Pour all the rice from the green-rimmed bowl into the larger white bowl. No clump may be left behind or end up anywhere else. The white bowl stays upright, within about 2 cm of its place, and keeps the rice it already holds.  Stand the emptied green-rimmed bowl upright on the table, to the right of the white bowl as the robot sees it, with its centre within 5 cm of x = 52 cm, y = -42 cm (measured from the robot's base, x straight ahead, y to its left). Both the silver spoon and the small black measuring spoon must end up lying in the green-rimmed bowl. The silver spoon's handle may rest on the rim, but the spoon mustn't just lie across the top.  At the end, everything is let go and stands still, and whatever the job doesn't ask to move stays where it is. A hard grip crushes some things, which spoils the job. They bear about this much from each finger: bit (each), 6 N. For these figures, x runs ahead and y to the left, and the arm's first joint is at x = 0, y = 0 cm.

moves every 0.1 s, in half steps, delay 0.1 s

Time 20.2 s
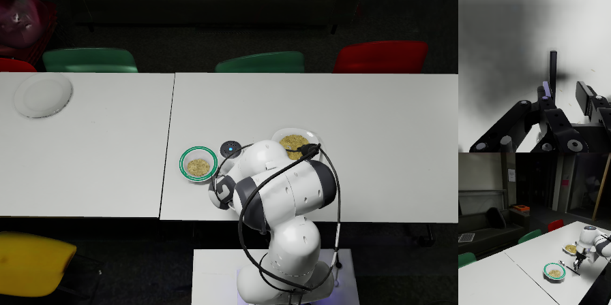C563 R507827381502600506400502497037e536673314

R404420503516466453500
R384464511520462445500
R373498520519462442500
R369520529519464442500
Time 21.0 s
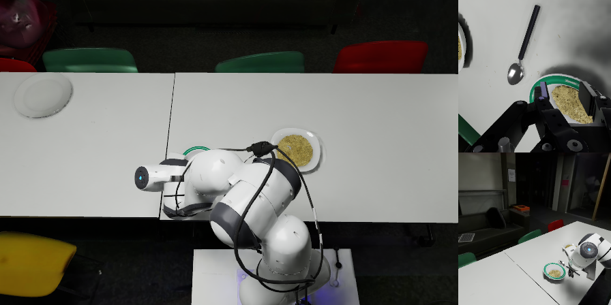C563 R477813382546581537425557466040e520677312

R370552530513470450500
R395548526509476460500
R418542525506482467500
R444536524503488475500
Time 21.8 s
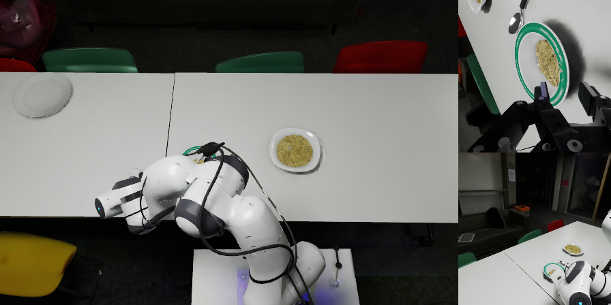C563 R455818385558559556454580462040e498695322

R494518508495498494500
R494518505495498494500
R495518504495498494500
R495516504496498495500
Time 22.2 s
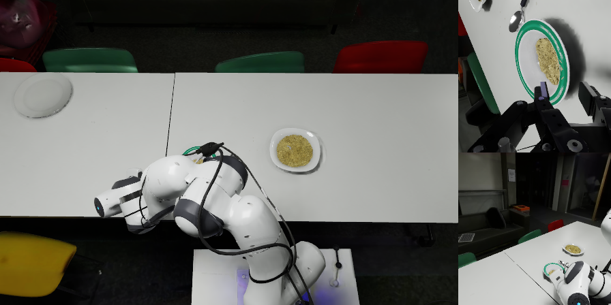C563 R454818386558559556456581461040e497696322

R496512502
R496506502
hold
hold
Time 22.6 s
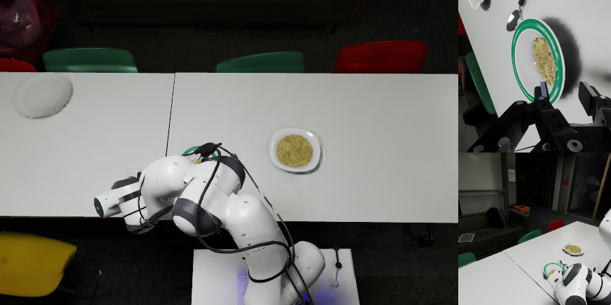C563 R453820386559558556458581460040e495698323

R500496500
R503496500
R503498500
R503498500
R504498498
R504498498
R502498497
R502498497
R502498497
R502498497
R502498497
R502498497
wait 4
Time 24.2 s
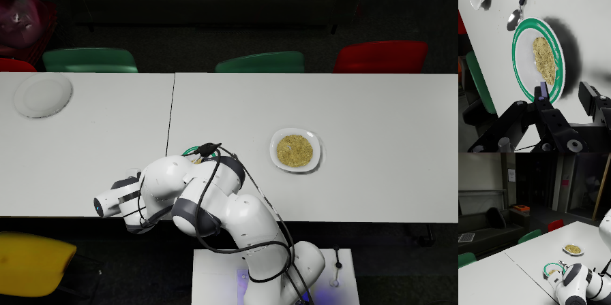C563 R453820386559558556458581460040e495698323

hold
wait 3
R505512506
R512522514
R526538526
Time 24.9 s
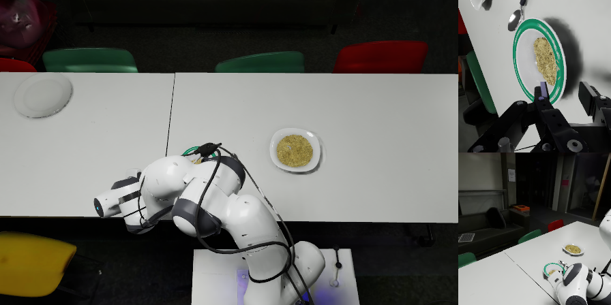C563 R454820386559558556458582460040e496698323

R535554537
R539562542
R540566543
R532558538
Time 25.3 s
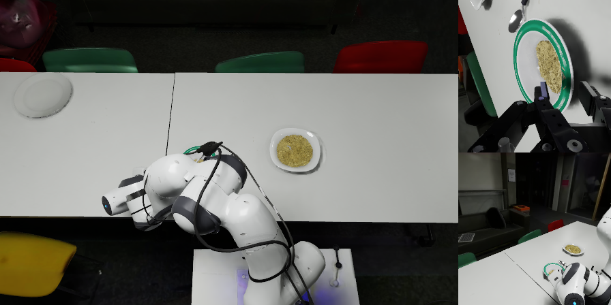C563 R459824391560557557459582460040e496699325

R522548531
R512538521
R507530515
R500526510
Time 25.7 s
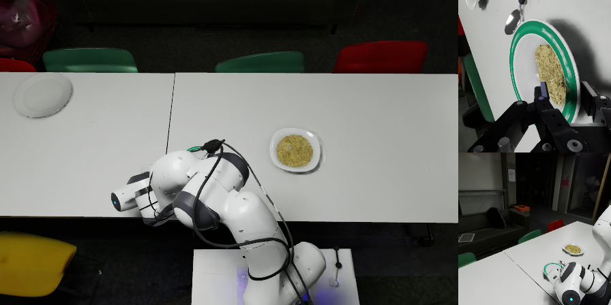C563 R464829395560557556459582460040e497701327

R499522509
R497520508
R498520506
R498520506
R498520506
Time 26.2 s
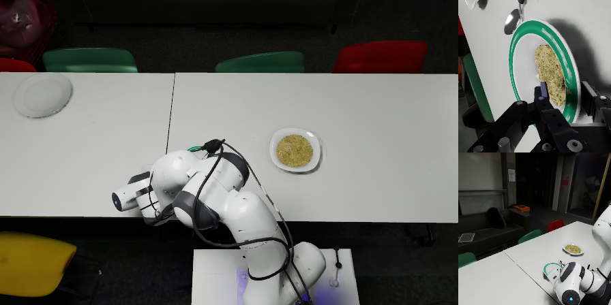C563 R464830395560557556459582460040e497701328

R498518506498502503460
R497512505499502502460
R495506504499502502463
R493502503500500500472
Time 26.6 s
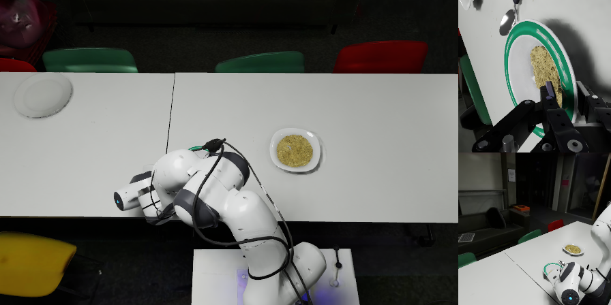C563 R465832396559558556458581460023e497702329

R492500501500500500481
R496500499500500500487
R496500499500500500487
R498500499498500499487
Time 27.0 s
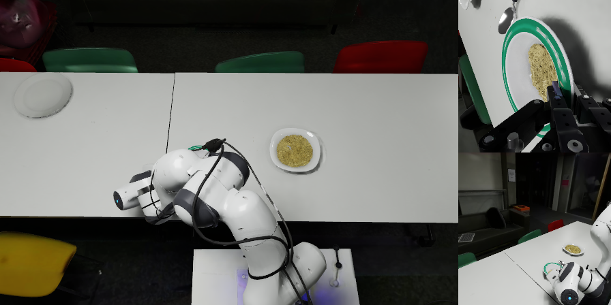C563 R464832396559559556457581460013e497702329

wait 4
R501490498
R501480498
R501458498
R503436500
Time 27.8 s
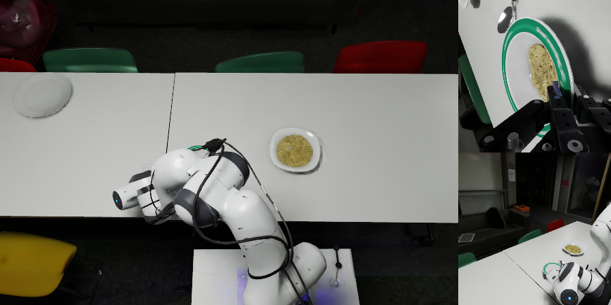C563 R463832396559559556457581460013e497702329

R507418500
R511406498
R517414493
R521426488
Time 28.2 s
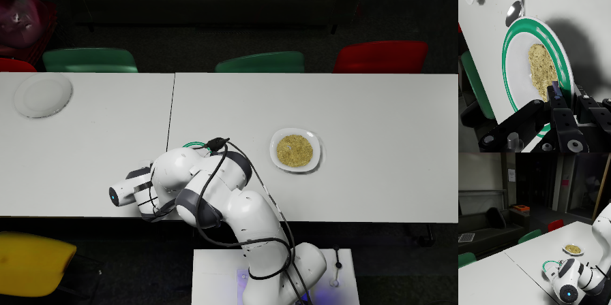C563 R461825398558559556456580460013e499699328

R525446486
R526462484
R525472486
R525474486
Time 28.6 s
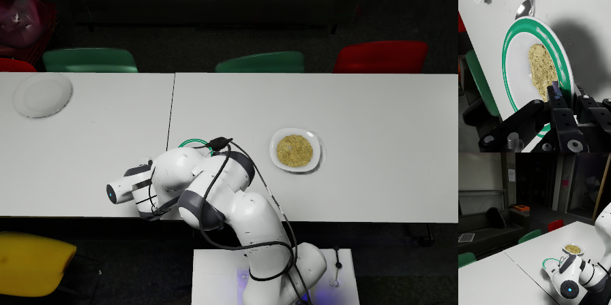C563 R461820398558559556456580460013e500696326

R522474486
R521474488
R517474490
R512480494
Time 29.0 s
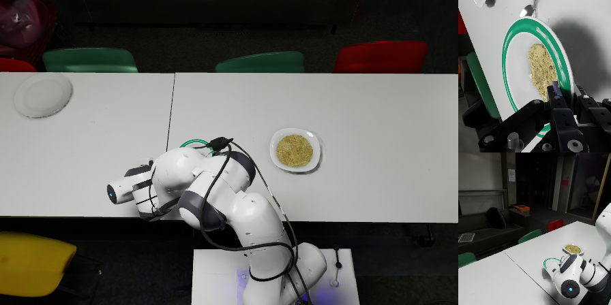C563 R463819397559559555457581459013e501695325

R508488496
R504496498
R502504501
R499506502
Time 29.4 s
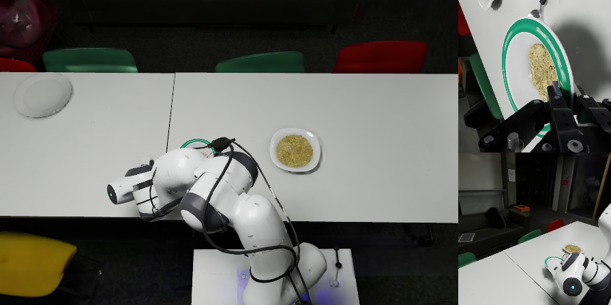C563 R464816396559559555458581459013e502693324

R498506503
R497504505
R497504505
R495504504
R493504503
R493504503
R493504503
R493504503
R493504503
R496504502
R496504502
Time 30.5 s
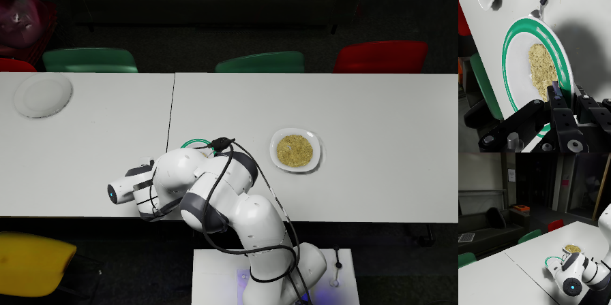C563 R464817396559559555458581459013e502693324

hold
hold
hold
hold
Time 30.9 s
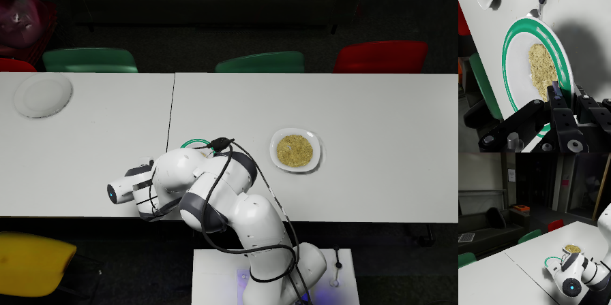C563 R464817396559559555458581460013e501694324

hold
R514498508500506503490
R526496516499512504490
R551492529499522509490
R571490541496532512490
R587486550495538514490
R597482554496542517490
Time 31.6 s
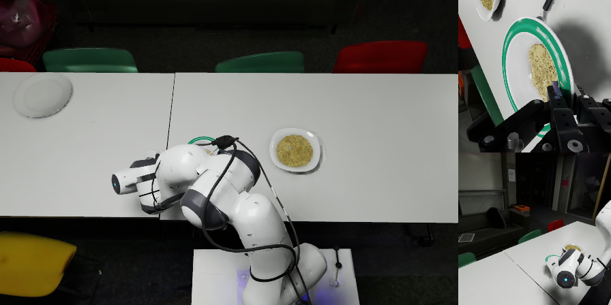C563 R471817401564560548452580464013e503694326

R597478554496542517490
R594478550494542515490
R593478549494540515490
R591480548493540517490
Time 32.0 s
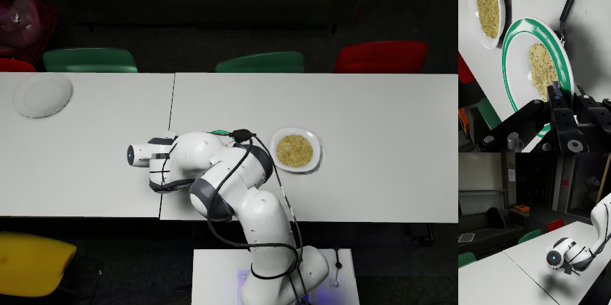C563 R486815410568565532439576475013e510693330

R590480549493540517490
R590480549493542517490
R592480551494542515490
R589482551494542515490
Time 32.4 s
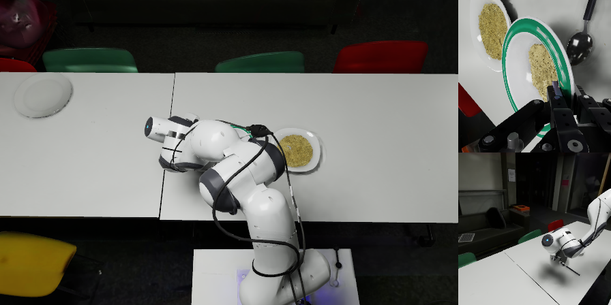C563 R500812419568571515429570488013e516693334

R589486551492542514490
R589490551492542514490
R590490549491542513490
R588490548491542516490
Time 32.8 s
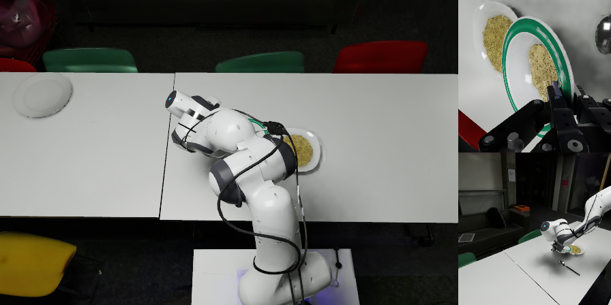C563 R514809427564577500423564503013e522694338

R586488542492538521490
R582486536494534530490
R572482519498524538490
R561480507502516546490
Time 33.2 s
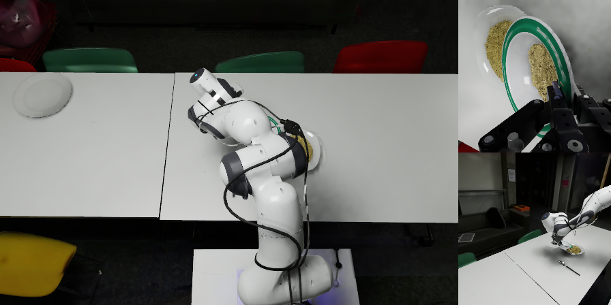C563 R528807434553584488418554516013e529696342

R549476493507508552490
R543470477509504553490
R544464463512502553490
R544464455512500553490
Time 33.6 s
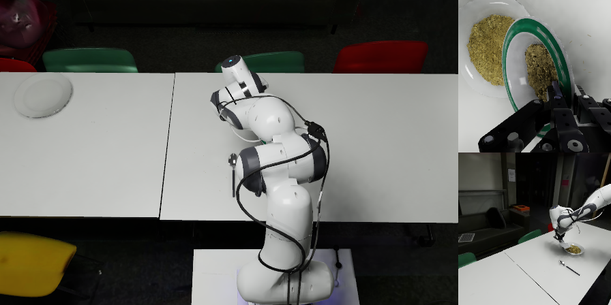C563 R536805438529595488408531523013e540692340

R546464452513500551490
R546466452511498550490
R541470456511498543490
R535474458510498537490
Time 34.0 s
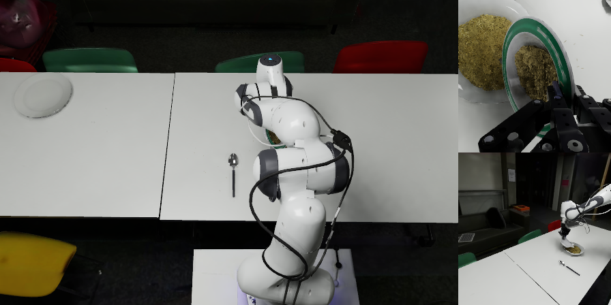C563 R544801436502600494403504524013e549684332

R528476461510500534490
R526478464508500533490
R527478465508500533490
R529478469508500533490
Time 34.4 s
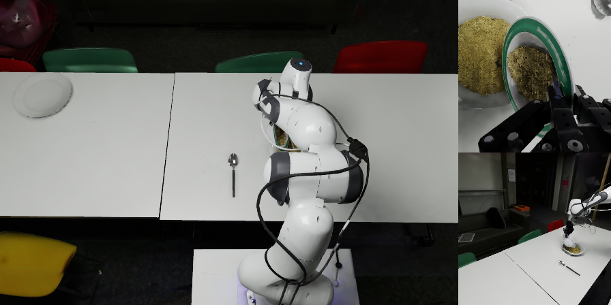C563 R550798434483599499404484524013e555681327

R531480470510500531490
R532480469510500531490
R530482468507500532490
R530480465507500532490
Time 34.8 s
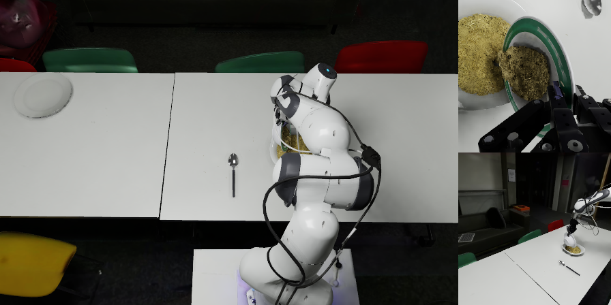C563 R556795433467594504408467522013e559680324

R530482465506500533490
R529484467506498533490
R528486468504498535490
R527490473506498536490
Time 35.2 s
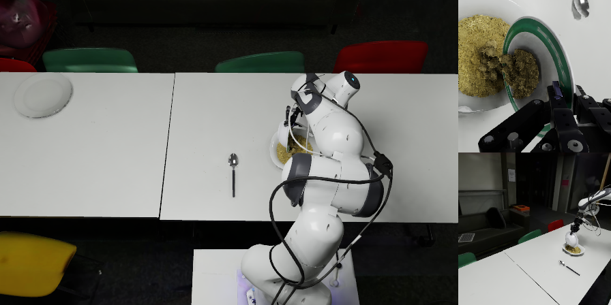C563 R562793430453588508414452521013e564680322

R528494478506500536490
R529496484506500536490
R531496488505498538490
R531496490507498539490
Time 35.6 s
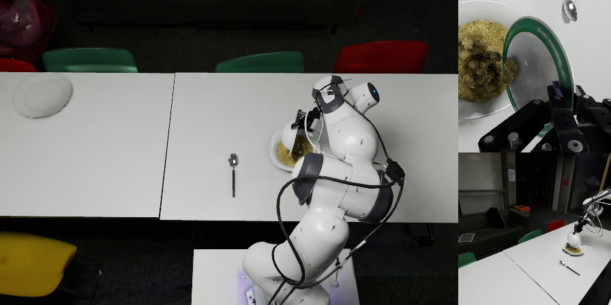C563 R568793427440579511423439518013e570682322

R530494492508498537490
R529494494506500536490
R521494495505500531490
R514492498504500525490
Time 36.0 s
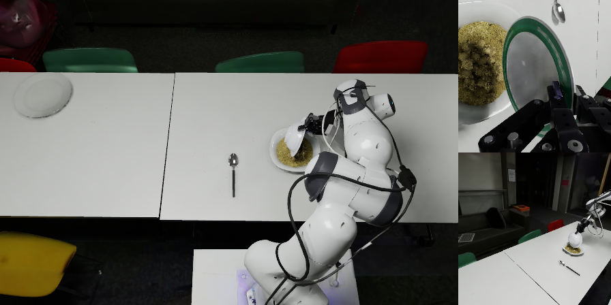C563 R574793425428568514433427516013e577686323

R503492500502500518490
R494490501501498513490
R492488501500498510490
R491488499499498509490
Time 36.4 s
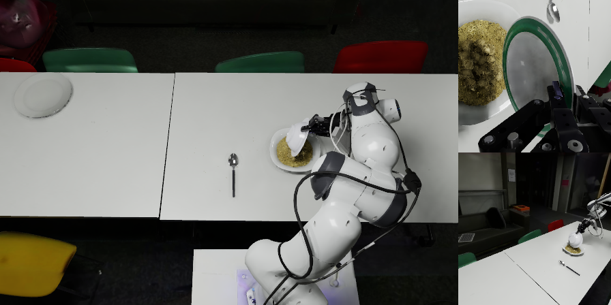C563 R576793425424564515438423515013e581688323

R492490497500500507490
R493492495500500507490
R496494495500500507490
R498496496
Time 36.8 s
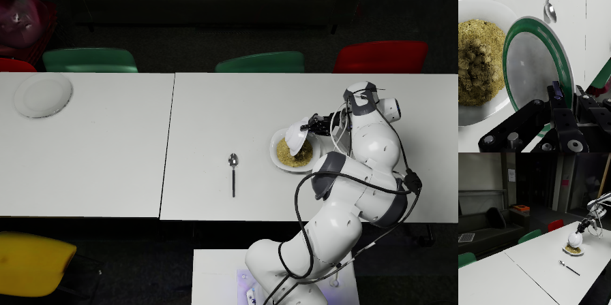C563 R575792425423562514439422514013e581688323

hold
hold
hold
hold
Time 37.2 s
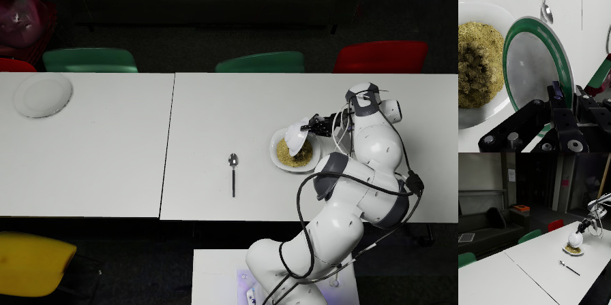C563 R575792425422561514441421514013e582689323

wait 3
R497500500497500490490
R492498501494500484490
R483496503492502467490
R479496502487502449490
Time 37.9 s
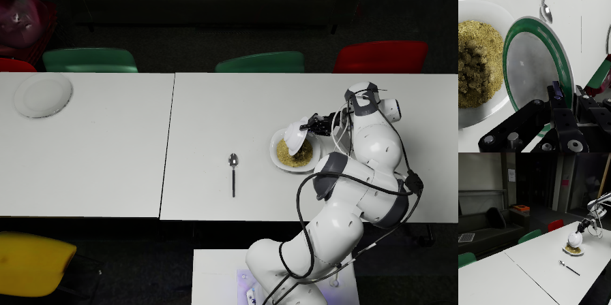C563 R575792425423562514440421514013e581688323

R471494499483502431490
R466490493480502422490
R472488487480504414490
R483490483481504413490
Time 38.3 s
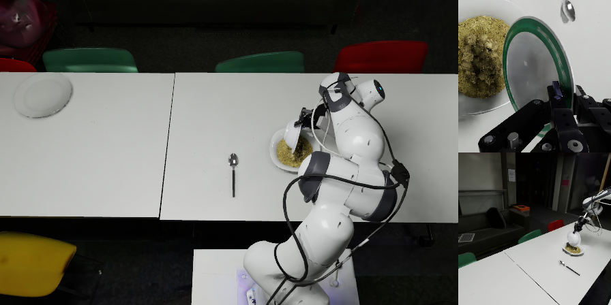C563 R569792429443582508420442518013e571683323

R502496480483506414490
R520500480484506415490
R550510479486506416490
R574516479486506416490
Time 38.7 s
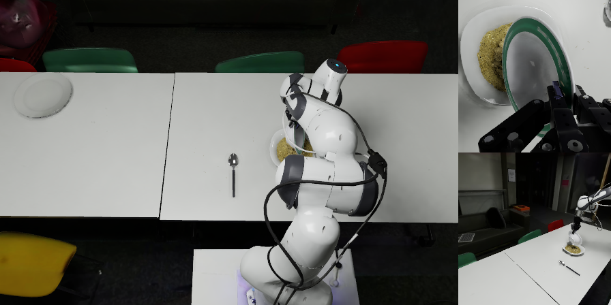C563 R567792427481598497404482522013e560679322

R611530476488504420490
R635540473490504424490
R654550470490504429490
R663556471489502433490
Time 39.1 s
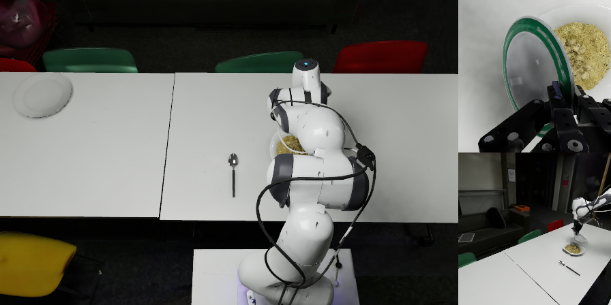C563 R583796423521597488405523523013e556680325

R663558471488502435490
R659556476489500436490
R658554482489500436490
R657552487489500436490
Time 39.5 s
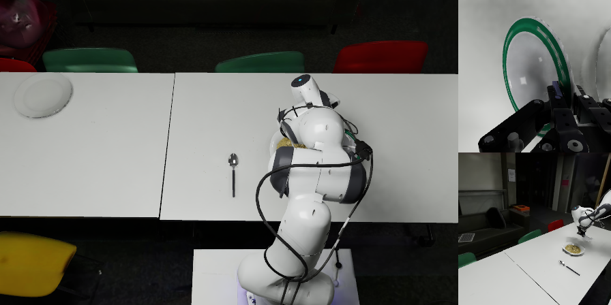C563 R609806416550584480418554520013e557685332

R643562492490498441490
R633572496491498447490
R597576505495498459490
R571578511496496470490
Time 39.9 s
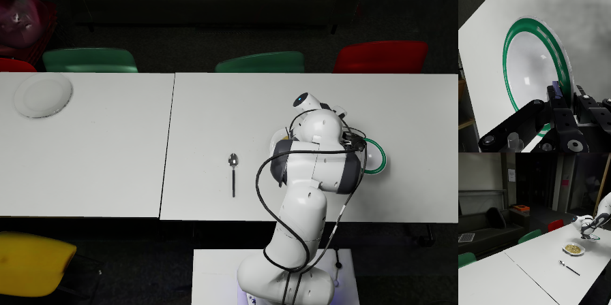C563 R631817411570567474435574517013e559695341

R540564519500496480490
R523550523502494487490
R511532525504494491490
R504520525504494491490
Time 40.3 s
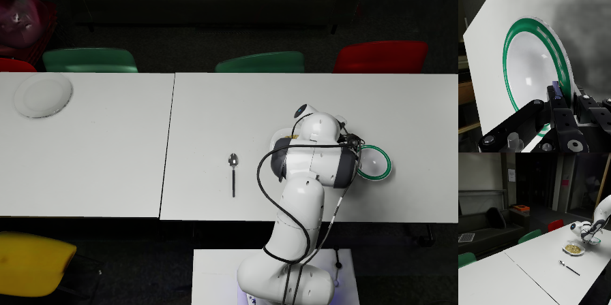C563 R638828410575560471441580515013e560705348

R503512524505494493490
R502508521505492493490
R503502520505492493490
R503498517505494493490
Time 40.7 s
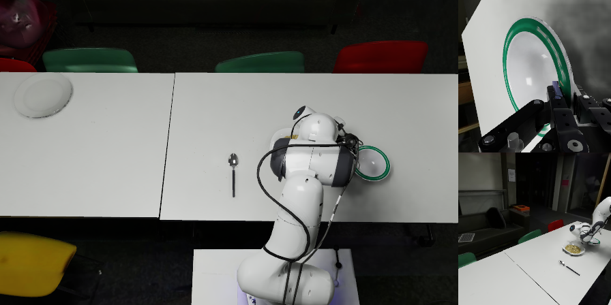C563 R638831411575559471442580515013e560708350

R503496517503494495490
R502496518503494495490
R501496516503494495490
R500498514505494496490
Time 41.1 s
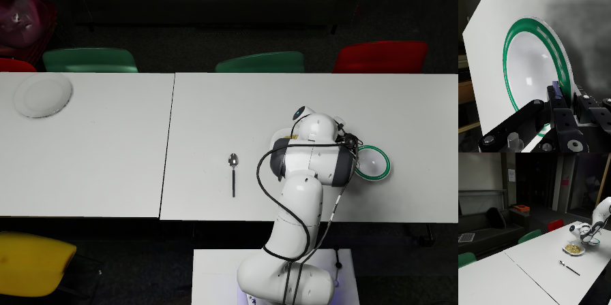C563 R638831411576559472443581515013e560709350

R500500510
hold
hold
hold
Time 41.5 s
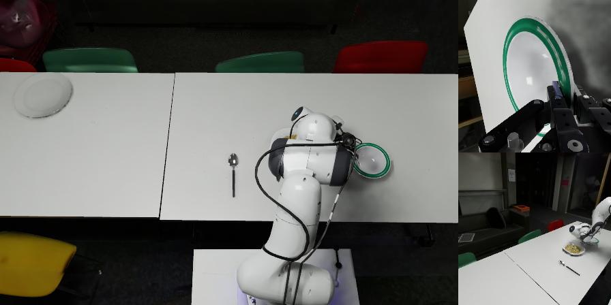C563 R638831413578558475444581515013e559709350

R498500496
R498500496
R498500496
R498500496
R498500496
R498498496
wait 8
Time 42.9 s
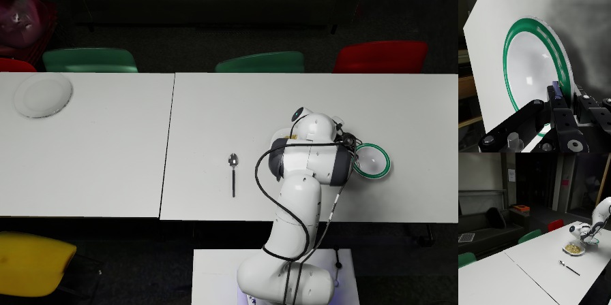C563 R638831413577558475444581515013e559709350

hold
hold
hold
hold
R500502500500500500527
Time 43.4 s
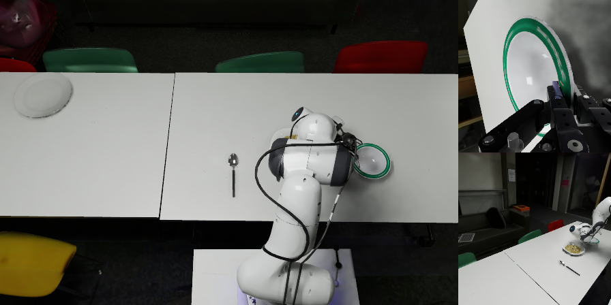C563 R638831413577558475444581515013e559708350

R500502500500500500527
R500502500500500500527
R500502500500500500518
R500502500500500500510
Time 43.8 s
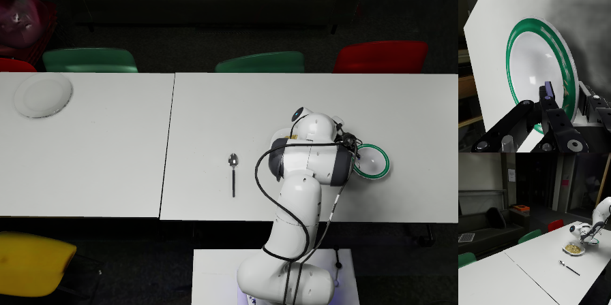C563 R638831413577558475444581515034e559708350

hold
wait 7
R489492505
R477484508
R455466515
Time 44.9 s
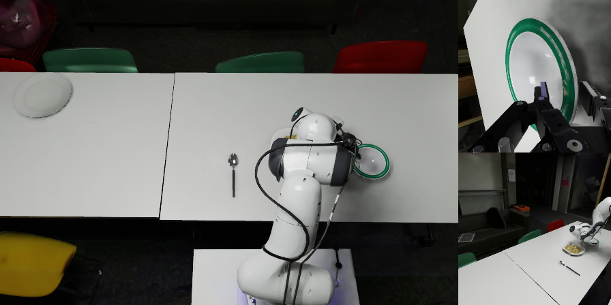C563 R638831413577558475444581515040e559708350

R437450519
R425434498498502506520
R419426476498502513520
R433428422496500529517
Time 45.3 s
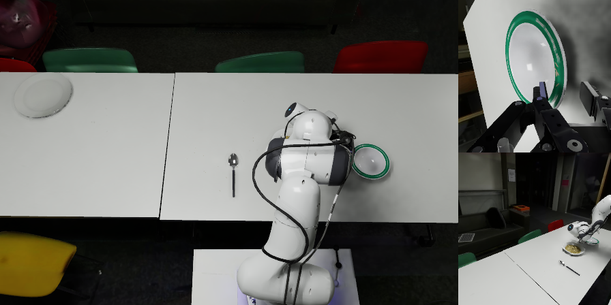C563 R630826417577560478443580516047e557704348

R449430378496496544508
R459436343498492558500
R463436324500490566500
R459442316501488567500
